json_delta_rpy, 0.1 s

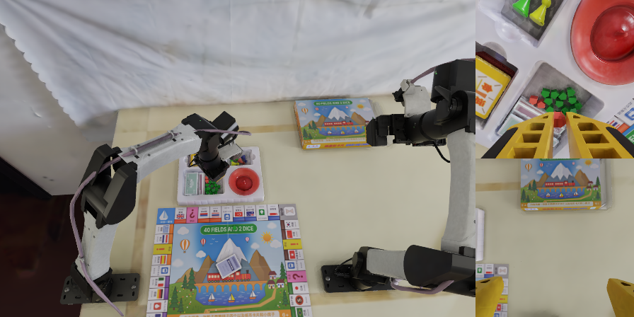R 268 -395 320, 47 0 -88, 0 -100 -1, 94. L 312 41 74, 5 -8 -100, -79 -62 0, 9. Camera -116 -10 874, 51 -2 -86, -4 -100 0

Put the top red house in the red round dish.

{"left": {"position": {"x": -3.3, "y": -17.5, "z": -5.6}, "rotation": {"roll": 0.6, "pitch": 0.8, "yaw": 6.0}, "grip": 0.05}}
